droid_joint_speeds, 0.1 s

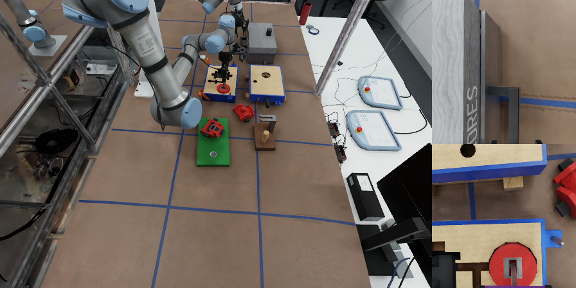R joints 31 -49 103 -102 111 72, 411 -81 147, 0 0 -100, -7 -100 0, 65. L joints -47 -96 -107 -111 -110 31, 503 420 116, 24 0 -97, -97 -2 -24, 42. Camera 421 -1147 986, -3 58 -82, 100 6 1

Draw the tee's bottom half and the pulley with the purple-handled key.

[0.03, 0.04, 0.10, -0.14, 0.02, -0.02, 0.73, 0.00, 0.00, 0.00, 0.00, 0.00, 0.00, 0.52]
